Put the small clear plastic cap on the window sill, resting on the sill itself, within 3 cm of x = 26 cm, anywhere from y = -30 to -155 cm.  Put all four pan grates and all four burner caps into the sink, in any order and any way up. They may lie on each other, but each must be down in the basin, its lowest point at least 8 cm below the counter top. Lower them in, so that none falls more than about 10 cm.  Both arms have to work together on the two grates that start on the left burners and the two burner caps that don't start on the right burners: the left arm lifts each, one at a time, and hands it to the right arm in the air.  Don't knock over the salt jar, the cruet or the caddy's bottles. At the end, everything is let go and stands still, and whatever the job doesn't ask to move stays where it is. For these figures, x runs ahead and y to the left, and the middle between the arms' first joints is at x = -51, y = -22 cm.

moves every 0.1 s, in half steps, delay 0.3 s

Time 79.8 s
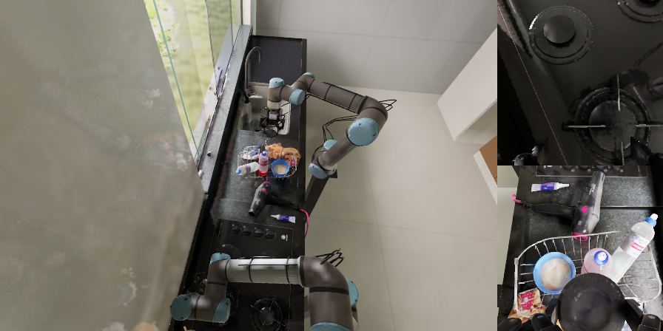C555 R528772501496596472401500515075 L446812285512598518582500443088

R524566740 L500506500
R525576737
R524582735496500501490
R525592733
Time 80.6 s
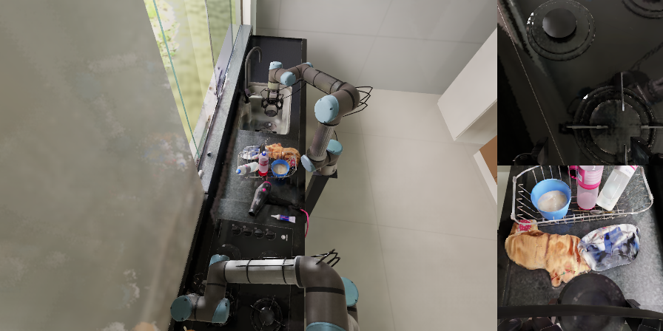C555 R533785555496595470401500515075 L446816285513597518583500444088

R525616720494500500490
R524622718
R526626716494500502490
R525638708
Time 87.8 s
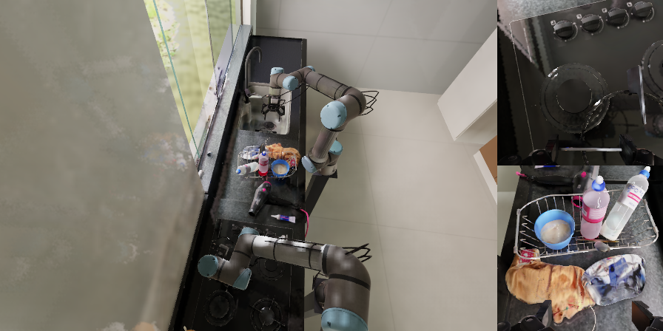C555 R533783533494592460401500515087 L465809323509598520592500462069

R486478288482500502494 L610478709500474500490
R489488300482500502494 L610476709501478502490
R489494307482500502490 L610476709501480502490
R491500295482500502500 L610476707501484502490
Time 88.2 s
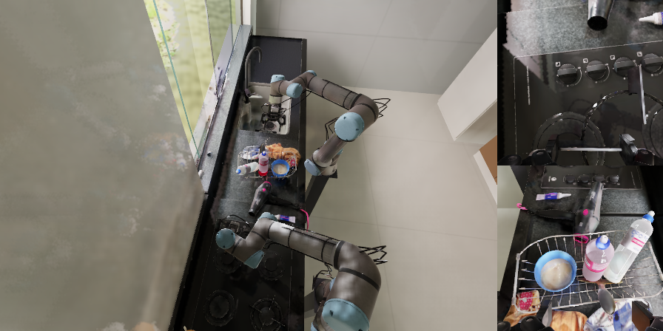C555 R531777508493589456401500515087 L476807345507597521596499473069

R493504284482500502500 L609476705500488500490
R497510270484500502500 L596478682500492500490
R500516262484500502500 L582482660
R505520258485500501500 L559486613
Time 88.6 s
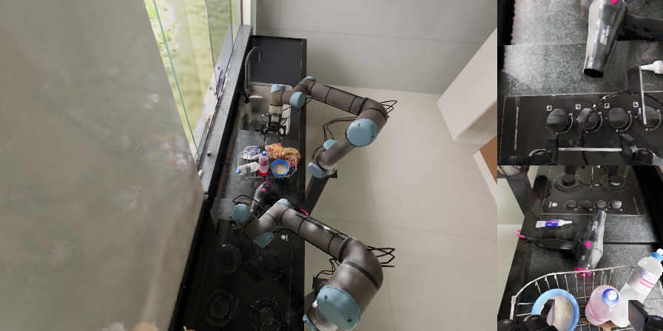C555 R529775484492586449401500515081 L489804370504598522598500482069

R512524258487500500500 L536490572
R517530256489500500500 L520494539
R522534257492500501500 L509496520
R527538259494500500500 L503496509
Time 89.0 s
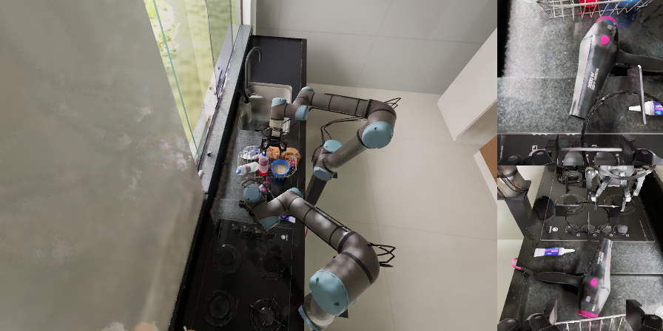C555 R528777453491582443401500515077 L501802392504598522599499485069

R530542260494500500500 L500498506
R529538288 L499498503
R528536316
R522526371
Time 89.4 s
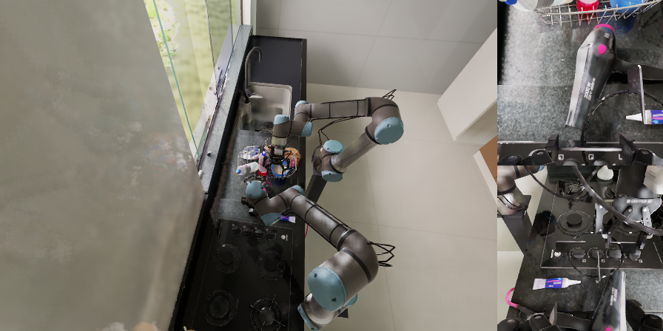C555 R530780425491580441401499515077 L503801396504598522599500485069

R516520418
R509512454
R505508477
R502506489
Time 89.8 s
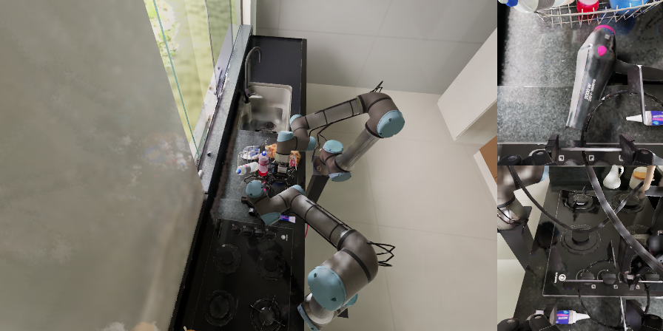C555 R533784402490579439401500515077 L503801396504598522599500485069

R502506495
R501504497
hold
hold
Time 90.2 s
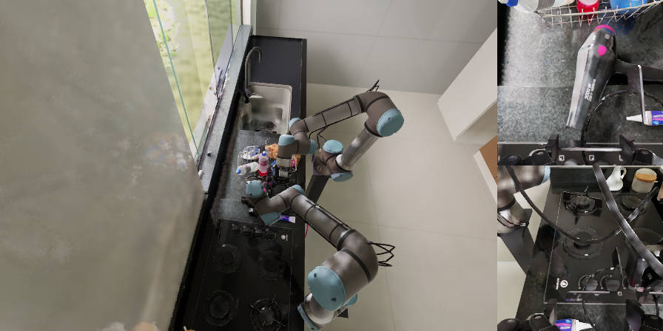C555 R534785398490579439401500515077 L503801396504597522599500485069

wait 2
R498520488
R495540474
R492564454
R491580439
R493580439
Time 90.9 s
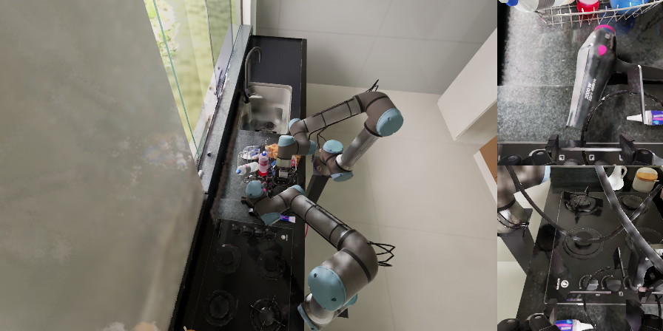C555 R534786398491579439401500515077 L503801396504598522599500485069

R494574443
R495558455
R496544465
R496526478
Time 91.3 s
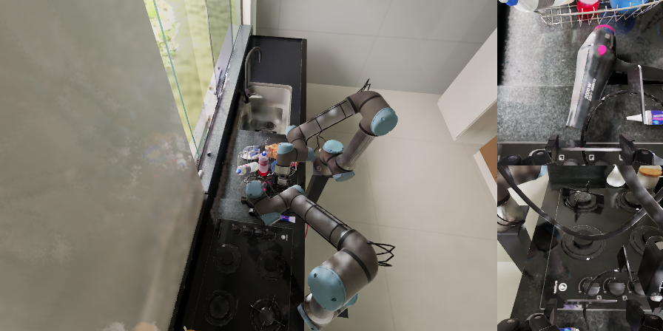C555 R533794392491579439401500515077 L503801396504598522599500485069

R498514488
R500506494500500500460
R501502496500500500460
R501502497500500500460
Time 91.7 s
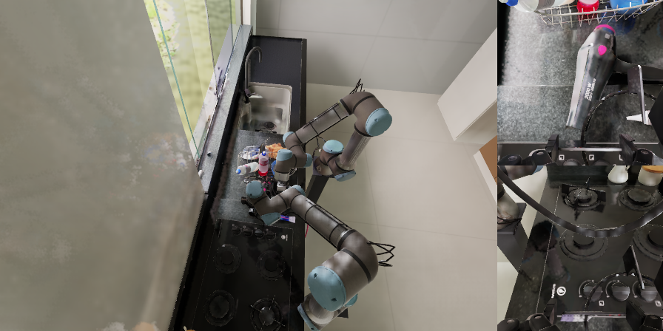C555 R532801387491579439401500515077 L503801396504598522599500485069

hold
R501500497500498500460
R501500497500498500460
R502500499500498500460
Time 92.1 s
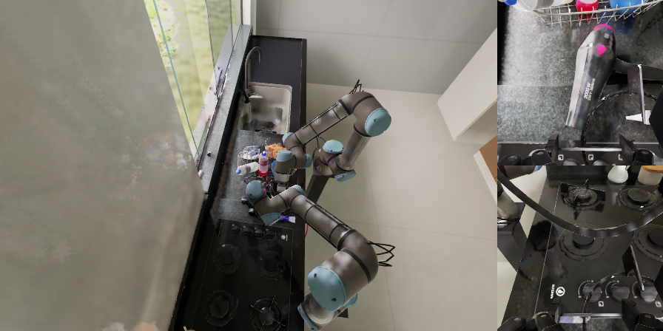C555 R532801386490579439401500515070 L503801396504598522599499485069

hold
hold
hold
hold
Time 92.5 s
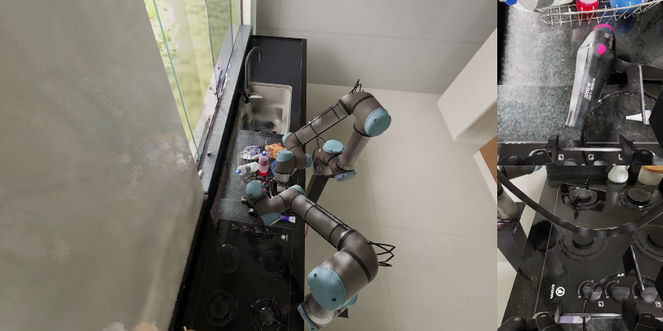C555 R532801386490579439401500515070 L503801396504598522599499485069

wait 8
L499498503501500502514
L499498503501500502512
L499498503501500502512
L499498503500500500512
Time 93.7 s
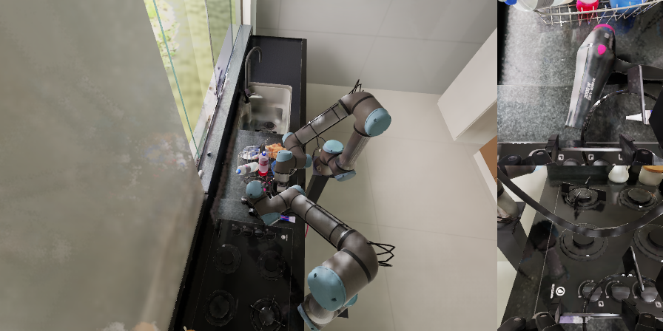C555 R532801386491579439401499515070 L503801396504598522599499485069

L499498503502500499512
hold
hold
hold
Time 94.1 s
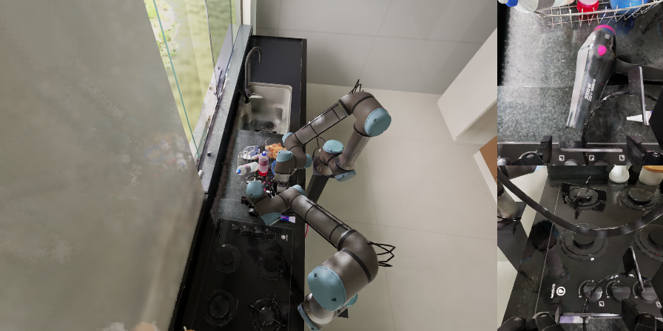C555 R532801386491579439401500515070 L503801396503597522599500485081

hold
hold
hold
hold
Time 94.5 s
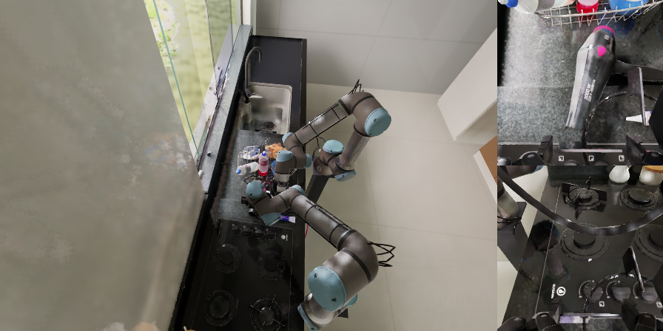C555 R532801386491579439401500514070 L503801396504597522599500485080

R504498530 L499470492
R509498561 L497438486
R506480612 L496404448498502501500
R504460654 L495376415500504500500
R493424677 L496402363500510500500
R481396687 L498436322500514500500
R474374690 L499474293500516500500
R468360690 L503504274500518500500
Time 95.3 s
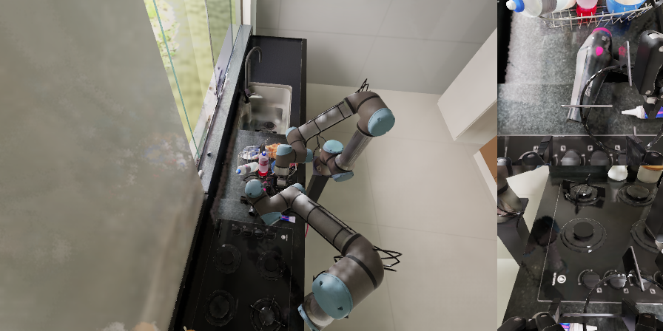C555 R533799398491579439401500514070 L503792391504597522599499484080

R470362697 L504520265500520500500
R473370705 L504528261500520500500
R481388715 L504532261500522500508
R488404723 L504534259500522500508
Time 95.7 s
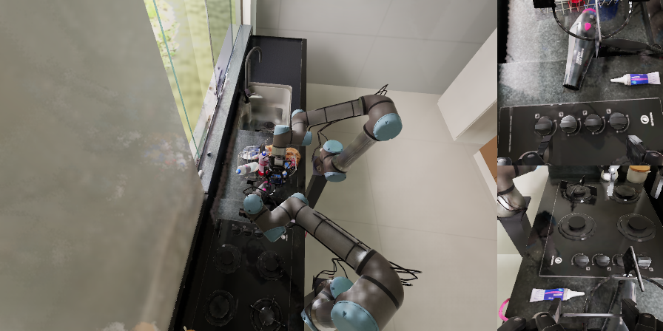C555 R530788417491579439401500514070 L502786372505597522598500479080

R495426731 L505534258500522500508
R503442737 L505534258500520500508
R509462741 L506534260500520500500
R514476743 L506534260500520500500
